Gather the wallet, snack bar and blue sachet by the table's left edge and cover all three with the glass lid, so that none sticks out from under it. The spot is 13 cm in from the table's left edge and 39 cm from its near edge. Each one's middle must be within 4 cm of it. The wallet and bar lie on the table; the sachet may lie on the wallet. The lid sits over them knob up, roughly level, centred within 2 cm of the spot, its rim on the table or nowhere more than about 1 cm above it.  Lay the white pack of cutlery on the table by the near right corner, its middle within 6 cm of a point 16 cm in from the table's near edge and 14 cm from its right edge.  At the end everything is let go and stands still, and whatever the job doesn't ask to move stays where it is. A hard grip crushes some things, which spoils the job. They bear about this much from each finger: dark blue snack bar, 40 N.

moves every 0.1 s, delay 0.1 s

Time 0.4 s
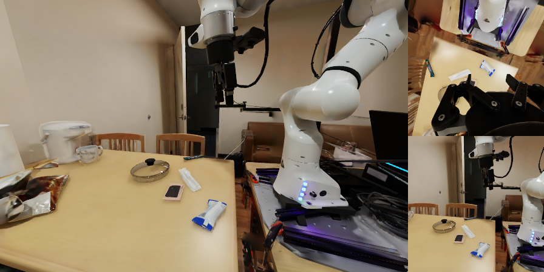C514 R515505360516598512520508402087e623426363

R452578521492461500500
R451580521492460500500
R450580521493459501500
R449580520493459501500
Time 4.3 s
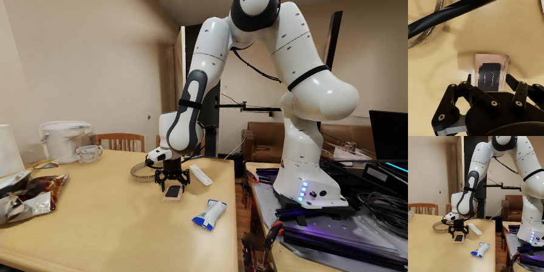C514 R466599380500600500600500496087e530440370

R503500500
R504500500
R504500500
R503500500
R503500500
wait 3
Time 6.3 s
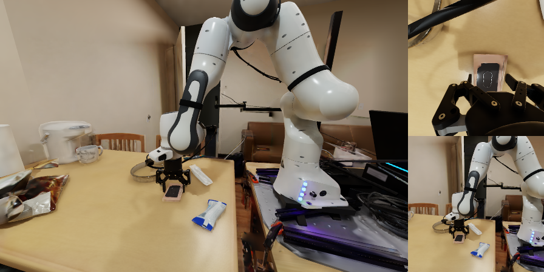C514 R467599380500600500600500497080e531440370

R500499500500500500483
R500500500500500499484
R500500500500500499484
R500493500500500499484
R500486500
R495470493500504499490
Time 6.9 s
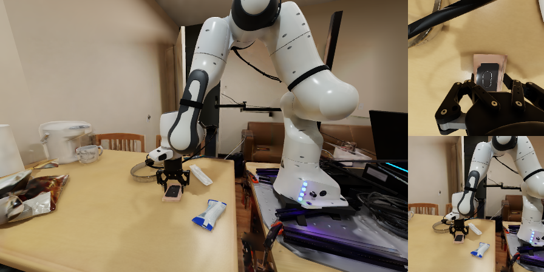C514 R467598380499600500600501497073e531439370

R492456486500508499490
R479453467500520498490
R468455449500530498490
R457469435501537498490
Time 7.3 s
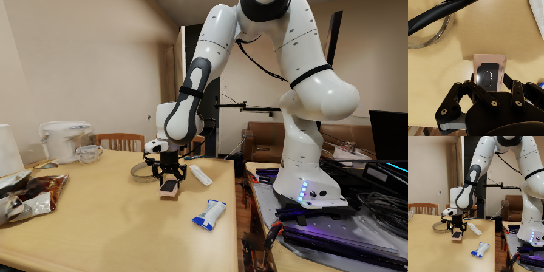C514 R462588376498600499599502486073e536435367

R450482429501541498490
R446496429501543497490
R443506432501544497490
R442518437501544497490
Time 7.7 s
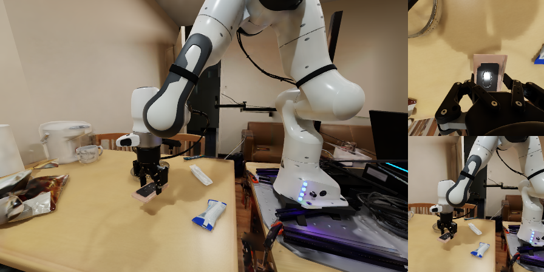C514 R450579353498600498587501450073e537435358

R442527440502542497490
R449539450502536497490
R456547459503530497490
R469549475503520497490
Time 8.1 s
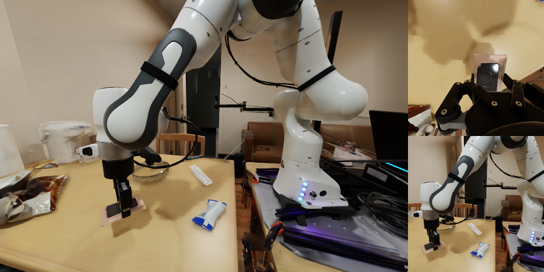C514 R437583335498600498561499421073e530443349

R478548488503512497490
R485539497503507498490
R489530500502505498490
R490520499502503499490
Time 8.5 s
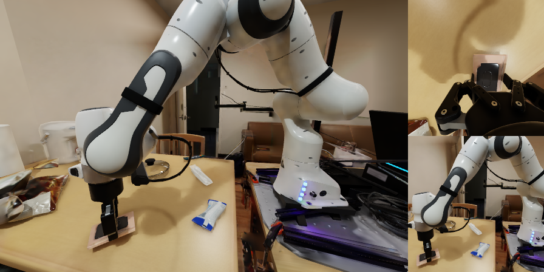C514 R433594331500600499552499415073e523453344

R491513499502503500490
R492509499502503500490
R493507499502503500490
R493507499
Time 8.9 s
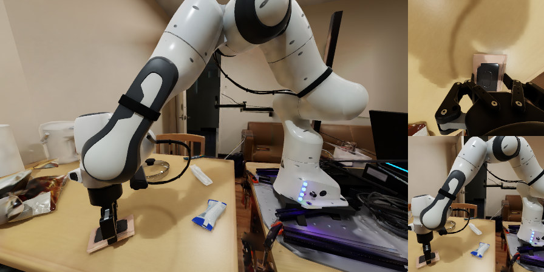C514 R432596330500600499551499414073e521456343

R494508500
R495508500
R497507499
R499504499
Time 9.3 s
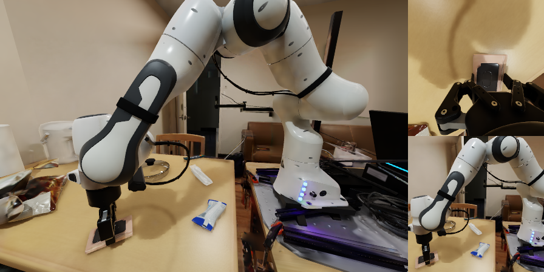C514 R431598331500600500550500413073e521457343

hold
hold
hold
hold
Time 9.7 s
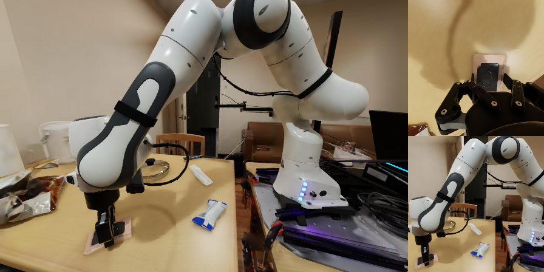C514 R430598330500600501549501413073e520458342

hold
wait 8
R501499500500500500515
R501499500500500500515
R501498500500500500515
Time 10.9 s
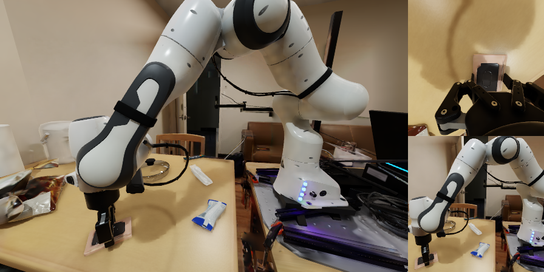C514 R430599330500600501549501413076e520458342

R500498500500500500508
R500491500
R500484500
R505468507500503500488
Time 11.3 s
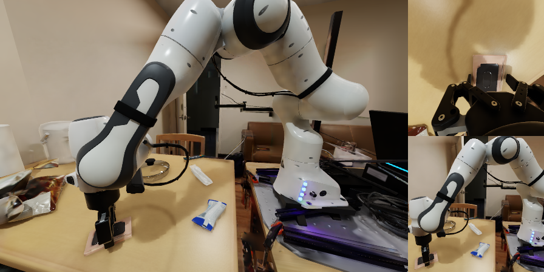C514 R430598330500600501549500413087e521457342

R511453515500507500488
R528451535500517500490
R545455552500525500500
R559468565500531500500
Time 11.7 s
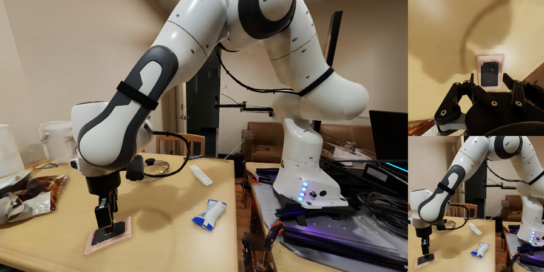C514 R431588336500600501540500408075e524451344

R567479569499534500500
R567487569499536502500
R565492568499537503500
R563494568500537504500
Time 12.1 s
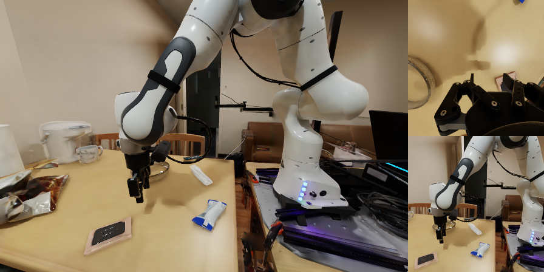C514 R448583358504600501507501400075e533440351

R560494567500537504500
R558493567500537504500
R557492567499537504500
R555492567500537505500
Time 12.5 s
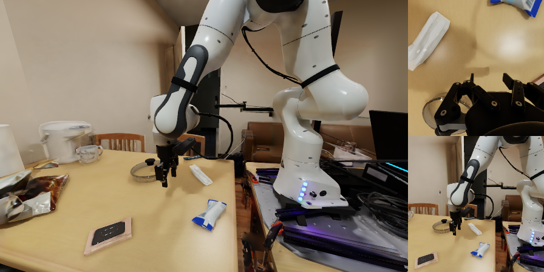C514 R466583380504600501469502405075e539433357

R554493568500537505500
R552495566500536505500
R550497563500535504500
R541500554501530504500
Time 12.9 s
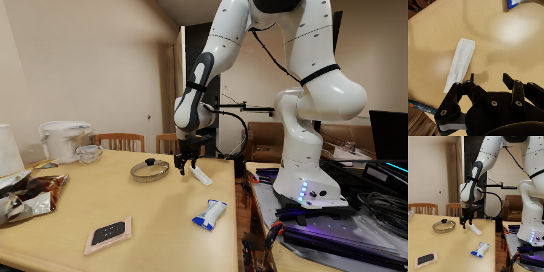C514 R483583402504600499436502423075e544430365

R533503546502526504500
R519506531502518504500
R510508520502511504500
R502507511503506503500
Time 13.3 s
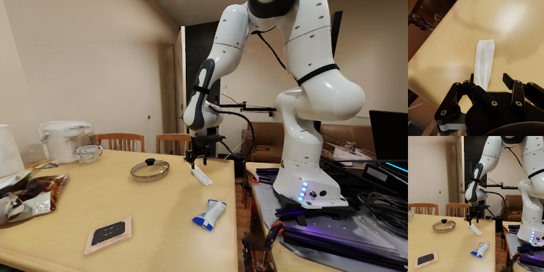C514 R494585415503600498419501442075e545429370

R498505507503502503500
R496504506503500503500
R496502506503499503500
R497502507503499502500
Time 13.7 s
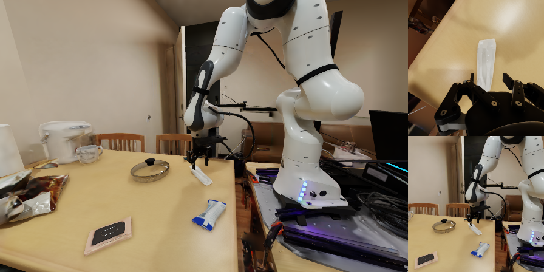C514 R494586415502600497416501445075e545429371

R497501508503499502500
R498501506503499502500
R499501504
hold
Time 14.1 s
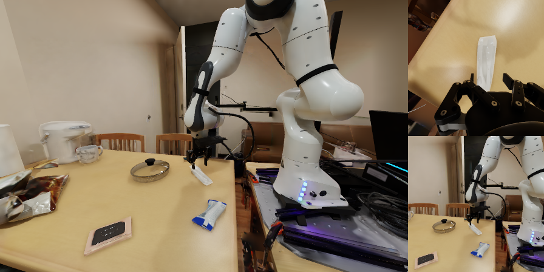C514 R494586417501600500416500445075e544430371

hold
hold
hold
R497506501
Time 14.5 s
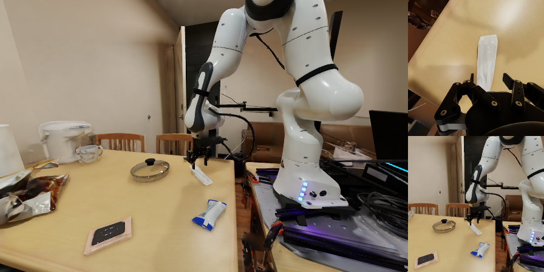C514 R494586417500600501417501445075e544430371

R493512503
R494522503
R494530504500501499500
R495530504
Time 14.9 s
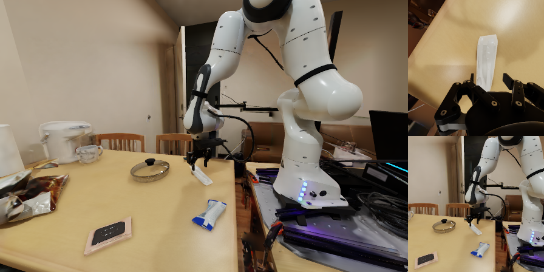C514 R493589417499600500417499445075e541431372

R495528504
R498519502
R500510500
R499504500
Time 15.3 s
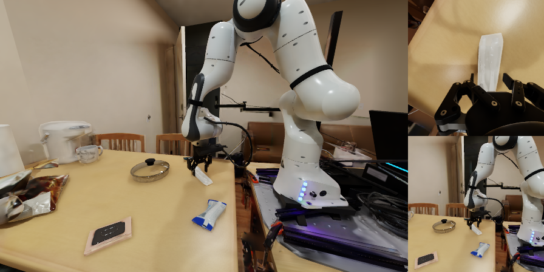C514 R494597417501600500416501445075e536436374

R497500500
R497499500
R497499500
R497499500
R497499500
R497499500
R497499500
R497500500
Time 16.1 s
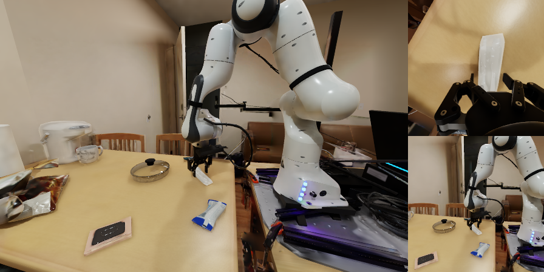C514 R494597417501600500416501445075e535436374

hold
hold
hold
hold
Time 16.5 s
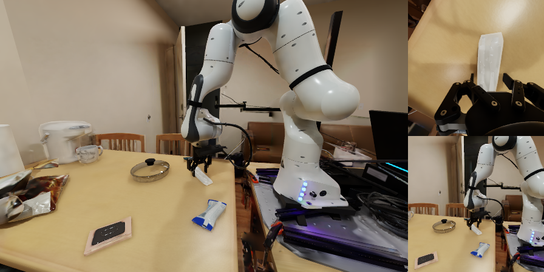C514 R494597417500600500416501445075e535436374

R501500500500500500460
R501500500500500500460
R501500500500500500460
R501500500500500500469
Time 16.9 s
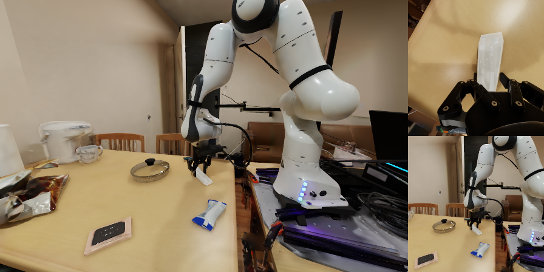C514 R494597417500600500416500445057e535436374

R501499500500500500479
R502500500500500500481
R502494499500500500481
R501488499500500500481
R503471504
R505455508
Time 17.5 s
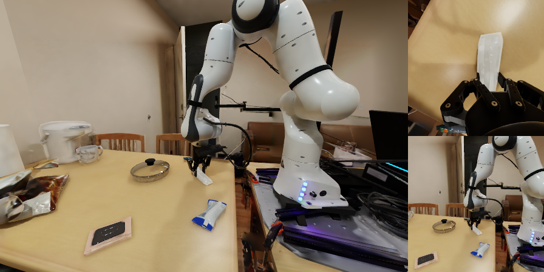C514 R493596418500600501416500445049e536436374

R515450524
R525452537497502500490
R533471550496502500490
R537488558497502499490
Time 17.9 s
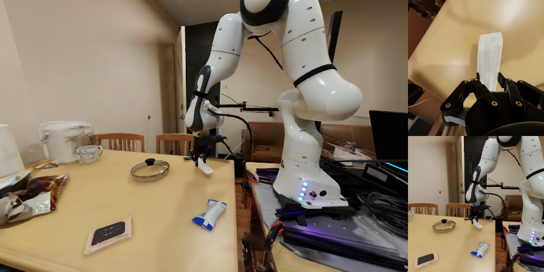C514 R496585428499600503417501445049e543431375

R531511548497500499490
R522527538
R508535520
R500538510
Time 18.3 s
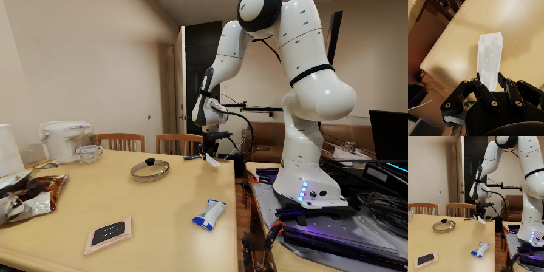C514 R506586443498600500416499446049e545431382

R495533505
R494527504
R494517505
R495509505
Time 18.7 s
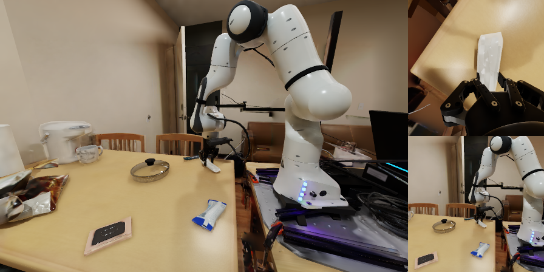C514 R507595443500600498416499445049e538437387

R496503506
R496500505
R497500505
R497500504
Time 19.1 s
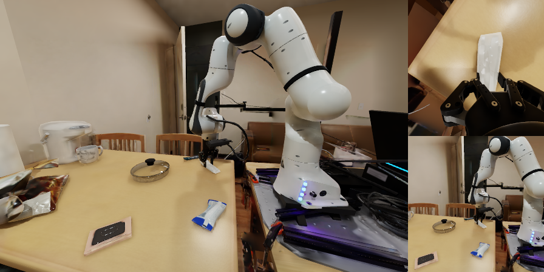C514 R506597444500600499416500445049e537438388

R498500503
R499501502
hold
hold
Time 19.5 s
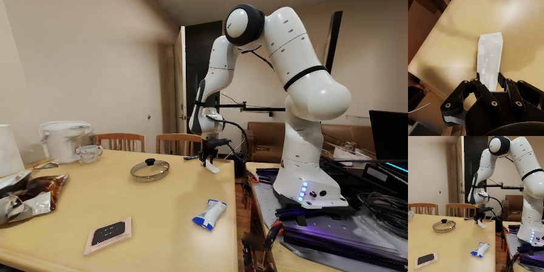C514 R505596445500600500416500445049e537438388

R500500500500500500515
R500500500500500500515
R500499500500500500515
R500499500500500500508
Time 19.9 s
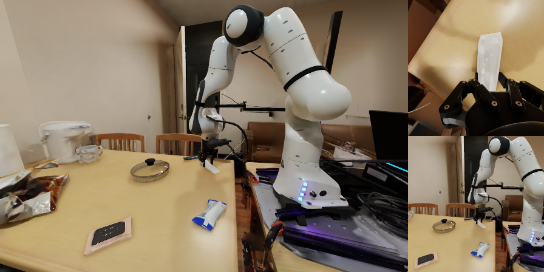C514 R505597445500600500416500445061e537439388

R500492500
R500486500
R498469503500495500500
R495454505500490499500
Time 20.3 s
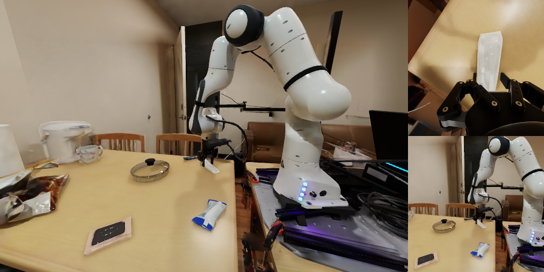C514 R505596446500600501417500445065e537438388

R488453511499477499493
R482458514497467500493
R479471519497458499494
R480481526497454498500
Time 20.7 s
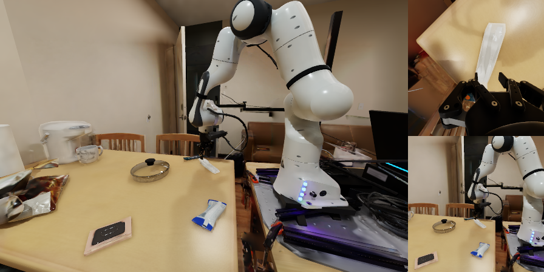C514 R500585451499600503432502426057e542434386

R480490529497452497500
R479496531497451497500
R478501533498451497500
R477505534498451496500
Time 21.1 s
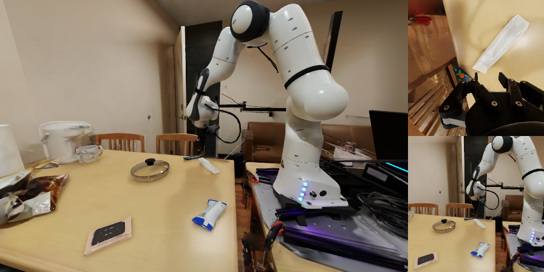C514 R493580460497600502474501403057e543435391

R477508533499452496500
R477510532499453496500
R480514527498459496500
R484516523498465496500
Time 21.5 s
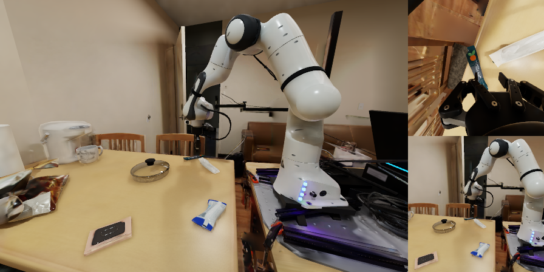C514 R485582470497600502522503402057e541440398

R490517516498475496500
R494517511498483496500
R498512505498490496500
R500507501499494497500
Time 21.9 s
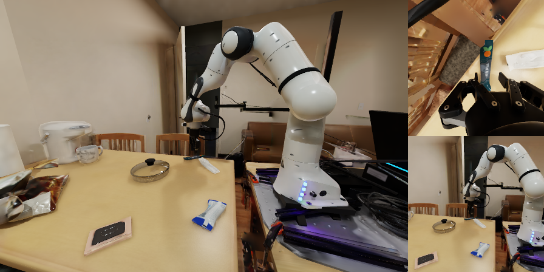C514 R481586476497600501545502410057e538445403

R502502499499496497500
R503500498499497497500
R503499498499498497500
R504499498499498497500
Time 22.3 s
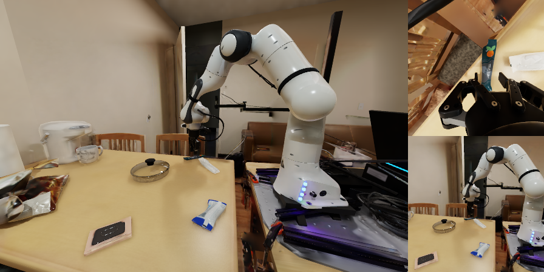C514 R481588476498600501547502412057e537447404

R503499497498499497500
R503499498
R501499499
hold
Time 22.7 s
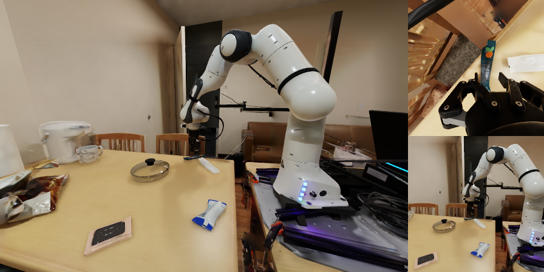C514 R482587476500600500549500413057e537447404

hold
hold
R497506502
R495512505
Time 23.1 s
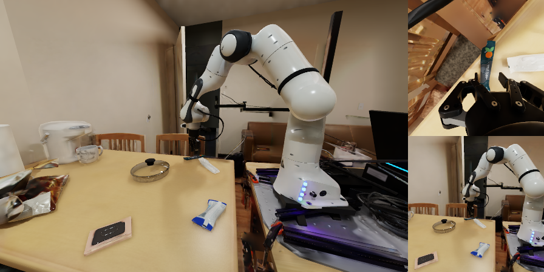C514 R482587476500600500549499413057e537447405

R496521505
R497528505
R498527505
R497524505
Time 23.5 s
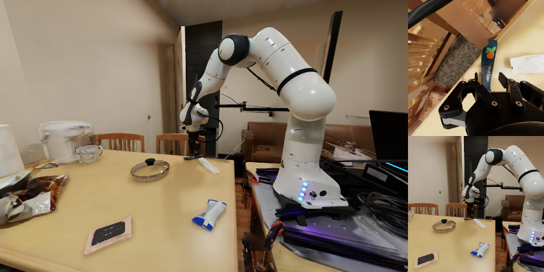C514 R481592476502600498549498413057e536450406

R499515503502500502500
R500508500503500503500
R500503500503500503500
R500501500503500503500
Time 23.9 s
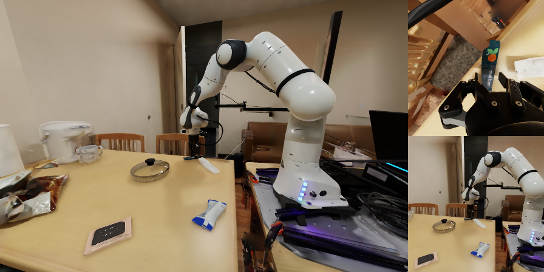C514 R482597476502600498549497413057e534453408

R500500500502500502500
R501500500502500502500
R501500500502500502500
R501500500502500502460
R501500499502500502460
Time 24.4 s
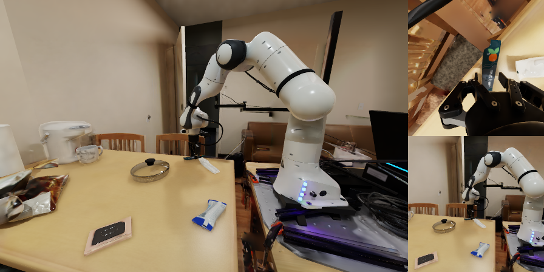C514 R482597476502600499549498413056e534453408

R501499498501500502460
R500498498500500501467
R500496498500500501477
R500496498500499501479
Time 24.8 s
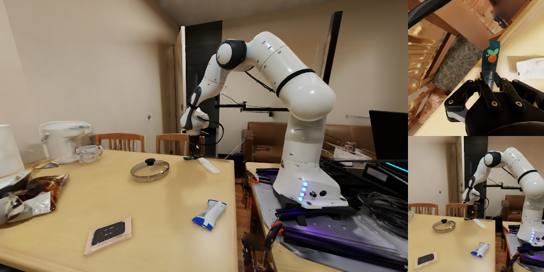C514 R482597476501600500548500412032e534453408

R500489498500499501479
R500483499500499500479
R497465492
R494450485499499499490
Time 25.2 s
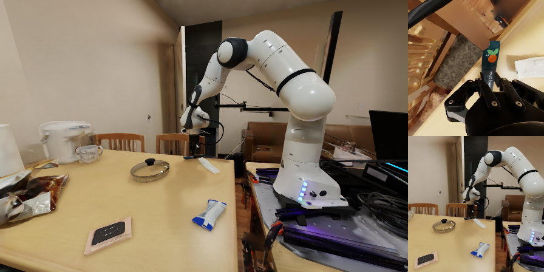C514 R481595476499600501548501412032e535451407

R486446462497499498490
R479447442496499496490
R474461425495500494490
R472475416496500493490
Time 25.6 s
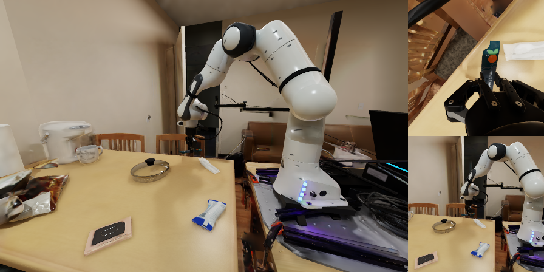C514 R474581466497600498550500413032e539443400

R471488414496500493490
R471495416496501493490
R471498419496501493490
R471498422496501493490
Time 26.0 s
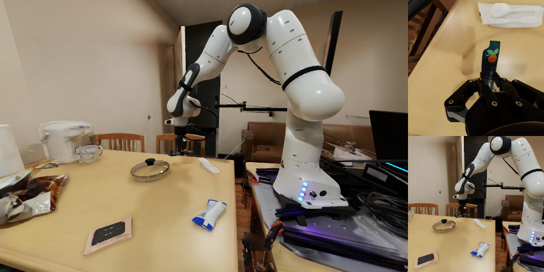C514 R463577439500600493551494414032e538438390

R470498423497501493490
R469497423497501494490
R466497424497501494490
R464496425497501494490
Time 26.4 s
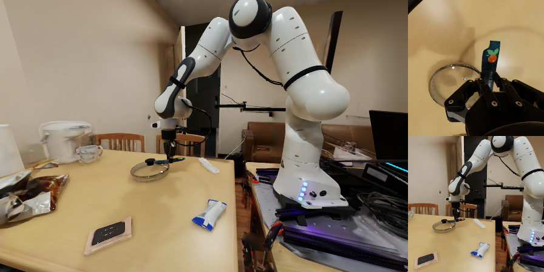C514 R453577413503599489552489415032e536438383

R461497426497501493490
R459500426497501493490
R457504426497501493490
R455507426497501494490
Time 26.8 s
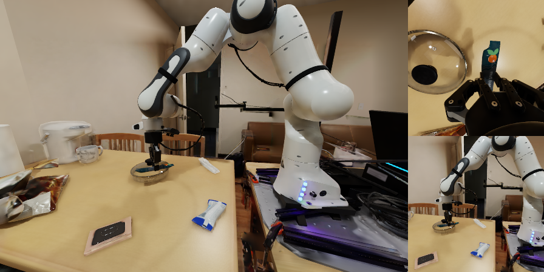C514 R443575387505599484553484417032e533439376

R454511426497501494490
R453513425497502493490
R456522430497502493490
R457530435497502494490
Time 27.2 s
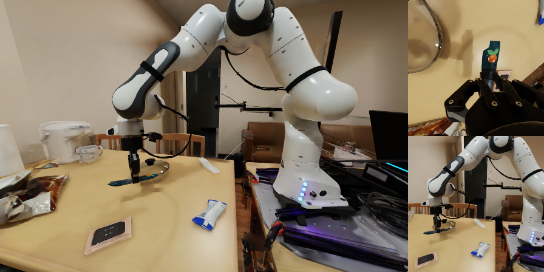C514 R432575363508598481554480418032e526445371

R465543452498502494490
R472552467498502495490
R482551482499502495490
R489545490500503496490
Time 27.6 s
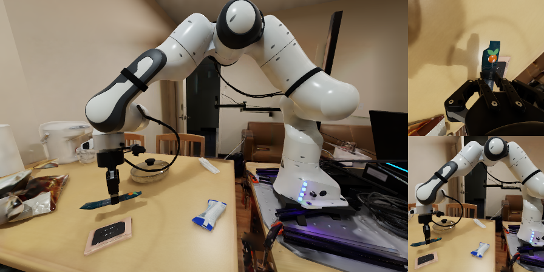C514 R424584346510597478554476420032e518454366

R492534493501503497490
R493526493501503498490
R493517494501503499490
R493512496502503499490
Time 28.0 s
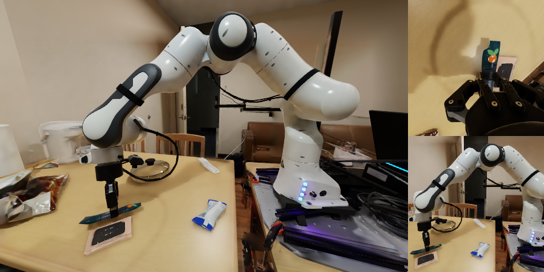C514 R424593344512596477554474420032e514461366

R493509499502503499490
R493508500502503499490
R493508501502503499490
R493508501502503499490
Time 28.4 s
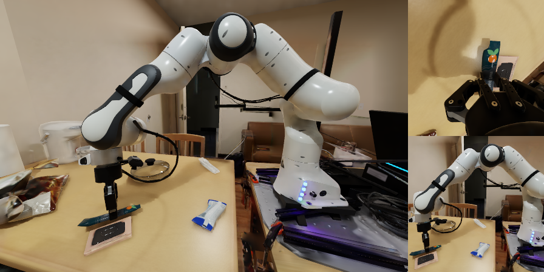C514 R424594343512596477553474420032e514462366

R494508501
R496507502
R498505503
R499502503
